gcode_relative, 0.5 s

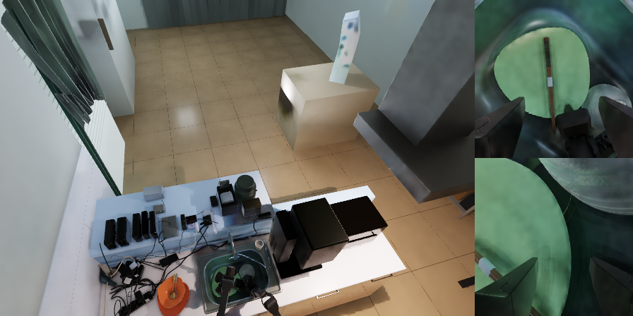R 483 -39 -148, 50 39 -77, -34 -73 -59, 38. L 472 77 117, 40 7 -91, 62 -75 22, 55. Camera -65 126 2064, 64 -16 -75, -25 -97 0

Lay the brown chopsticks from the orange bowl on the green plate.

T1 G91 G1 X-5.1 Y-13.3 Z65.6 A-0.4 B0.2 C-1.3 S38.1
T2 G91 G1 X0.0 Y0.0 Z0.0 A0.0 B0.0 C0.0 S55.8
